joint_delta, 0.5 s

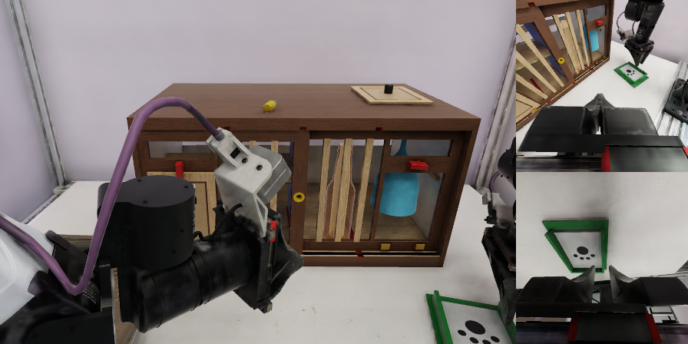R joints -10 91 56 -55 -1 3, 224 -345 56, 1 1 -100, -24 -97 -1, 29. L joints -67 78 23 50 -19 -1, 200 -29 165, 66 -75 -9, -75 -66 -1, 0. Camera -145 6 425, 92 2 -40, 2 -100 0

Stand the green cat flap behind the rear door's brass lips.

R498515471546502503499
